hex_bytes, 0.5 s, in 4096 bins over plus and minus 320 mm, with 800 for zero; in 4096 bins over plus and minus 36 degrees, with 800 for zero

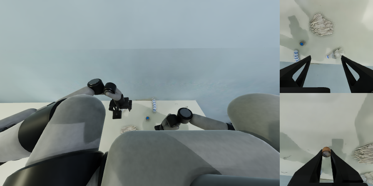R 142 586 173, -1 100 -1, -97 -1 -23, 23. L -119 455 284, 3 100 -4, -100 3 -4, 89. Base. Camera 655, -1 71 70, 100 1 0

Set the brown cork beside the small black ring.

7365D57FC7E880B9F5CC16B262B8EF7C069C83B211800800804
